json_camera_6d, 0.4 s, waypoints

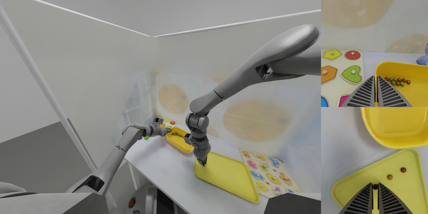R 268 349 556, 31 85 43, 71 -51 48, 11. L 88 200 784, 66 17 73, 71 17 -68, 4. Base. Camera 592, 0 -89 -46
{"right": {"position": [0.268, 0.349, 0.556], "rotation": [-0.628, -0.158, 0.762, 0.713, -0.509, 0.482], "gripper": 0.011}, "left": {"position": [0.088, 0.200, 0.784], "rotation": [0.237, -0.972, 0.012, 0.713, 0.165, -0.682], "gripper": 0.004}, "base": [0.000, 0.000, 0.000]}

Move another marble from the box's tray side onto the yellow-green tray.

{"right": {"position": [0.268, 0.349, 0.559], "rotation": [-0.628, -0.163, 0.761, 0.713, -0.512, 0.479], "gripper": 0.007}, "left": {"position": [0.088, 0.200, 0.784], "rotation": [0.237, -0.971, 0.013, 0.713, 0.164, -0.682], "gripper": 0.000}, "base": [0.000, 0.000, 0.000]}
